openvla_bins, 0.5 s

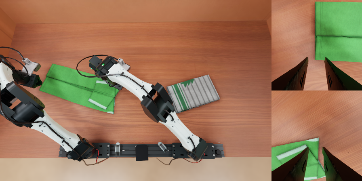R -87 -39 902, 14 17 98, 86 47 -21, 36. L -521 -45 898, 10 14 99, 96 26 -13, 37. Camera 890, -1 -32 -95

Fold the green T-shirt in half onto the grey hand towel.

129 135 146 126 130 129 100 128 136 145 127 129 128 102
